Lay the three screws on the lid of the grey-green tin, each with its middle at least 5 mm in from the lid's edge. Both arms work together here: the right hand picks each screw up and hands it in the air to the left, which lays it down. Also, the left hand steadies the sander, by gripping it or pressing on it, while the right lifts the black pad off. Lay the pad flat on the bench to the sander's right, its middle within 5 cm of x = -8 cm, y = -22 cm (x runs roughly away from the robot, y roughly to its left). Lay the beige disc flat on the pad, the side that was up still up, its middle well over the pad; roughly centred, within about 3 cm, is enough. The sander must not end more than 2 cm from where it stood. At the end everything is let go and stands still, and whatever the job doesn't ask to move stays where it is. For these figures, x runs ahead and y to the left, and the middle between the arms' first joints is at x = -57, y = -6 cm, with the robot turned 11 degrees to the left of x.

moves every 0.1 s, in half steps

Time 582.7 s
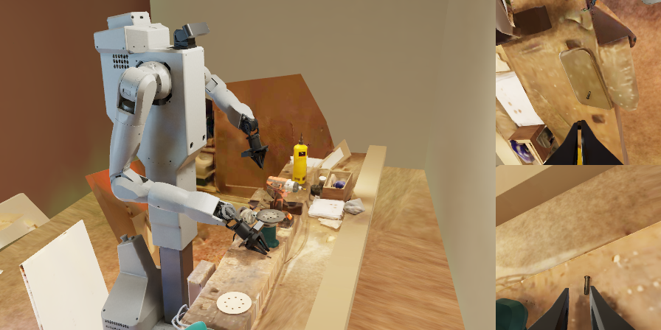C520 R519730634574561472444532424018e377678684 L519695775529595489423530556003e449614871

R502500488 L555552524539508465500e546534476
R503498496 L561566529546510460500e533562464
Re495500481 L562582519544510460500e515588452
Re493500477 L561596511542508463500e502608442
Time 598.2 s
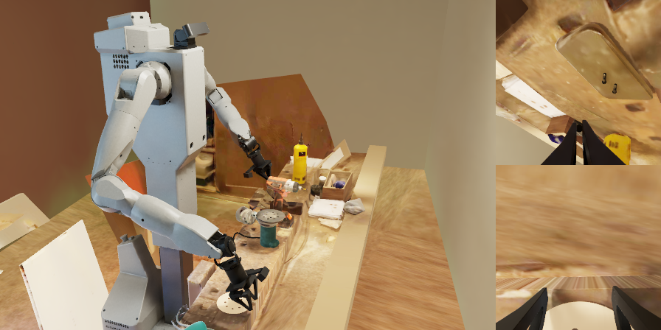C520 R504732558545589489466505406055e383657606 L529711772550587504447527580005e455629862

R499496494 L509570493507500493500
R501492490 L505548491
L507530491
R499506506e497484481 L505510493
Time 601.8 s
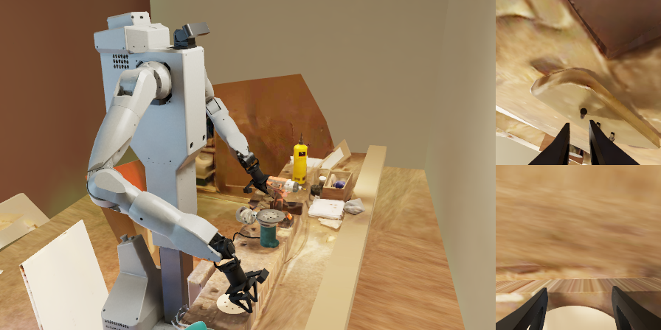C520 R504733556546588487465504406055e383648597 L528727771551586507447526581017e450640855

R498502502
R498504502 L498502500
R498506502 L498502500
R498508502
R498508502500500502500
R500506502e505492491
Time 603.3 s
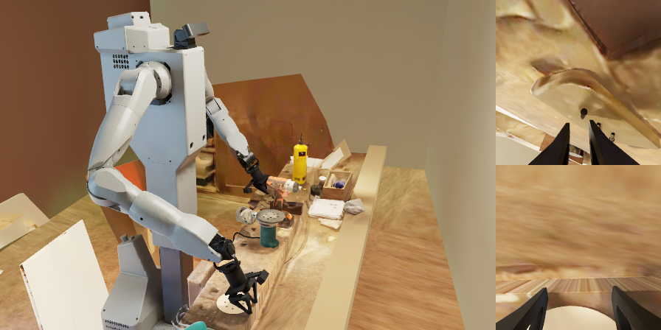C520 R503734555545588486465504406055e383646595 L528727771551585506447526581017e450640855

R500508502
R498510502e503494492
R497508504e503494492
R495508503
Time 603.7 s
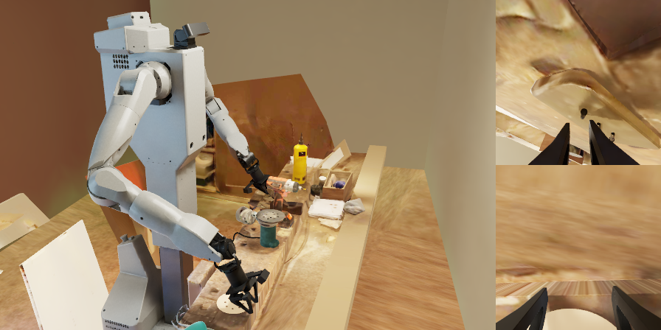C520 R504733554546588486465504406055e383646595 L528727771551586506447526581017e450640855

R500500500
R500500500500500500500
R503494496
R501498496
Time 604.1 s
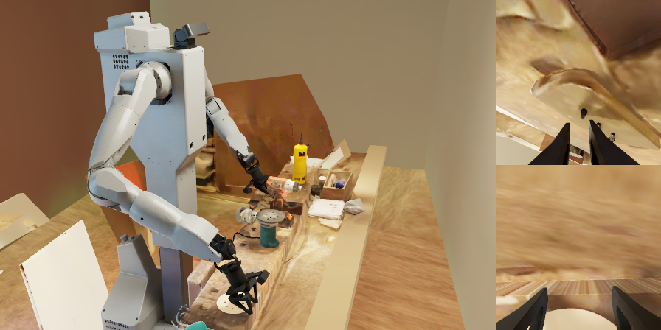C520 R504734555545588486465503406055e383646595 L528727771551586506447526581017e450641855

hold
hold
R500502498 L500500502500498498500
hold
R500504498
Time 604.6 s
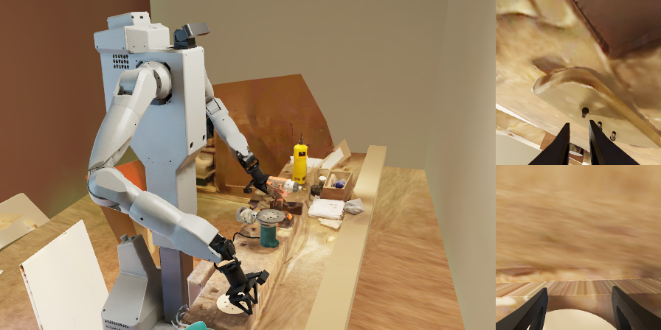C520 R504734554546588486465503407055e383646595 L529727771552585507447526580017e450641855

Re503492490
Re503490490
hold
hold
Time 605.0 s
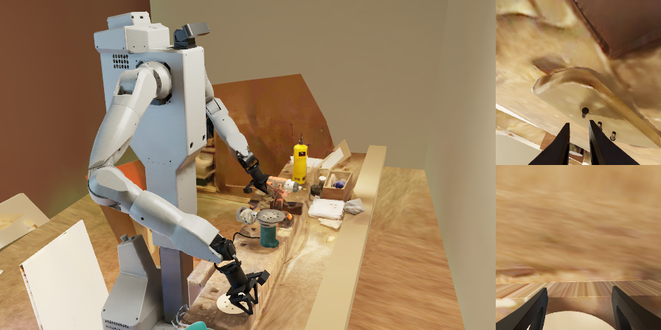C520 R504734554546588486465503406055e384645594 L529727771552585507447526580017e450641855

hold
hold
R496508499500500502500 L495486503
R494516501498500502500 L491474509
R479516507 L477446509493498503500
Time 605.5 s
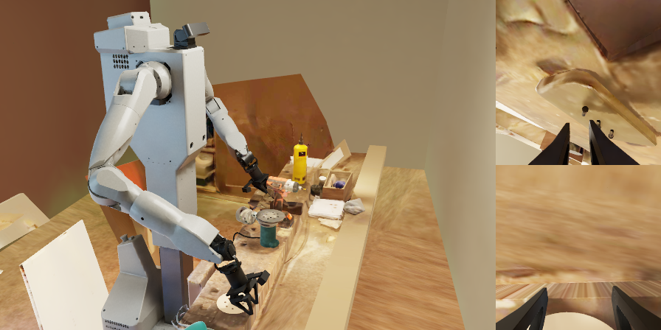C520 R504734554546587486465503406055e383645594 L526724770551586506446528579017e450639856

R468512514 L472424510489494505500
R455514520 L465414491479488507540
R451514521 L456420470468480512540
R449514519 L449430446455474518540
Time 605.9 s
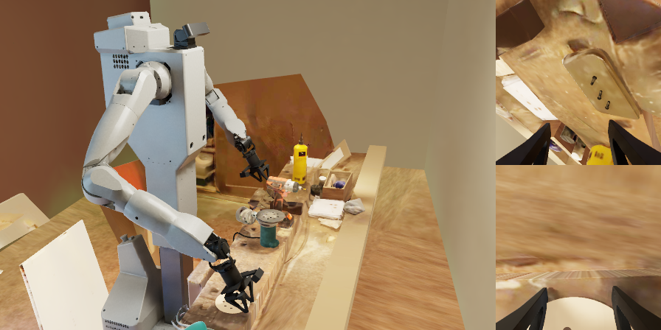C520 R500734557548586485465503406055e378644594 L521707767547588495435538566056e448630863

R449514519499498506500e465478489 L445438430449472521539
R449516519499498506500e465478489 L446442426447470521528
R447516519501498506500 L446444424445468520512
R445518516501500506500 L446450422445466520500
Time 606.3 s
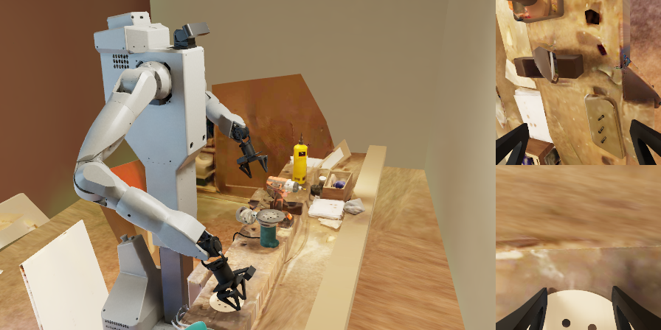C520 R494734559548586485465503406055e372640592 L513694752539587470419548534089e436635861

R447518519499500506500 L446456422444466522500
R446518523501500506500 L449472416442464522500e362576422
R444518522501498506500 L446486410438462524500e342578401
R443520520501498508500 L442508399430458524500e322576376
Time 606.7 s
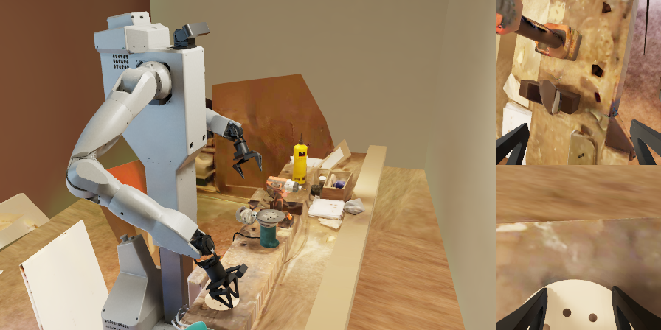C520 R487734562549586485465503406055e366637592 L505690740536580453411545507089e418645851

R443518520501500508500 L432526383421452527500e303570353
R445518520501500506500 L425540372415446530500e290560329
R444520522501498506500 L420552364408440536500e280546309
R457518516501498506500 L414558349402438537500e284536296
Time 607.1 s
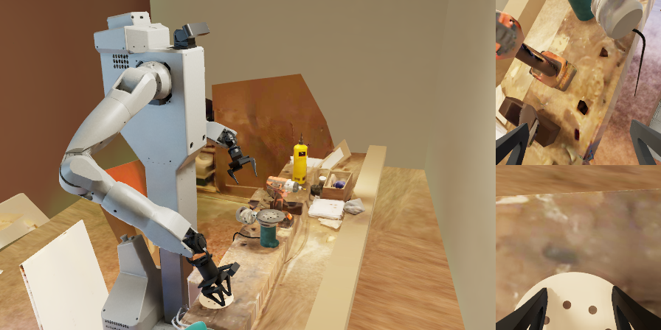C520 R481734564549586484465503406055e362634591 L499693729538569438408535483089e400652838

R468514510501500508500 L416564339398434538500e292526283
R481502503501500506500 L429568328406438535500e327530284
R488490502501500506500 L445570320413442532500e361534284
R492492503501500504495e494496499 L459556349430450526500e402530333
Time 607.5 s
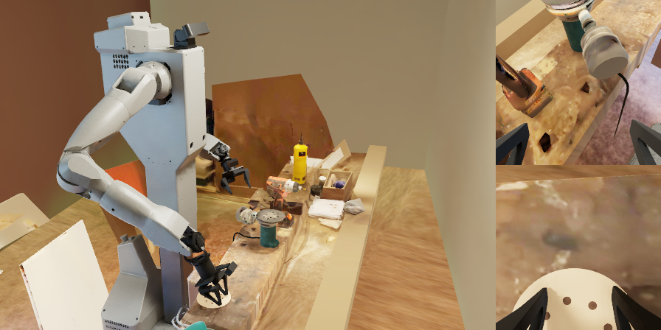C520 R479734565546587485465503406055e361632591 L493700717541556428409520464089e386655824

R495480505500498502495 L479552352445460520500e442536350
R499484506500500500492e492492497 L488536387462472515500e479530404
R497494506500498502492e496496497 L498520431479484509500e510522461
R496500497500500502492e500500500 L509502479494496501500e531514512
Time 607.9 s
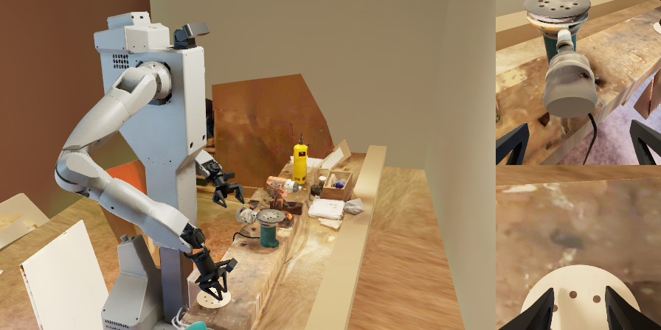C520 R479731567546588486465503406043e359631590 L487707696548542423416498446089e380660806

R496500497500500500492e498500500 L516496512e539506542
R497486504500500500492 L517512482
R497486504500500502492e495490495 L508510473e532518501
R515464538504498499492 L512506471
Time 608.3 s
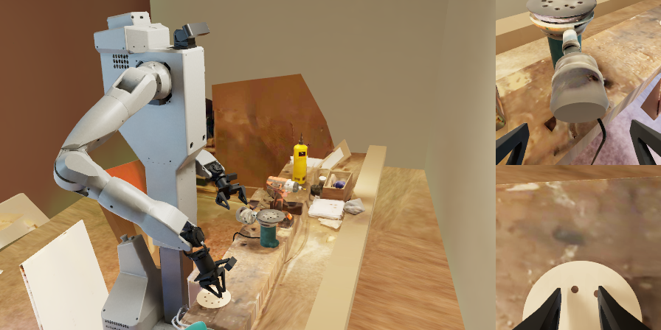C520 R478729568545588486465503406030e359630590 L490708694549542424416500446089e387662810

R514470532504498499492e497492495 L509502491e525508510
R511480522504496499492e498494498 L507500497e531506525
R512470532504498501492 L505504493
R532454577510498499492 L507506495
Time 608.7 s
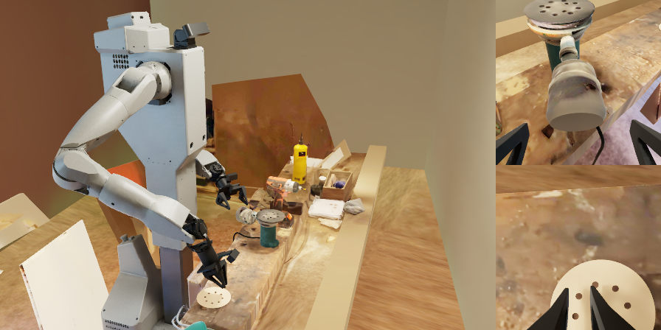C520 R481724575545589489465506406017e359630590 L491708693549542423416500446089e391663812

R554440617517494496492 L506504499
R563442624519494495494
R567442627521496495495e529530508
R565442624519496495495e538528505
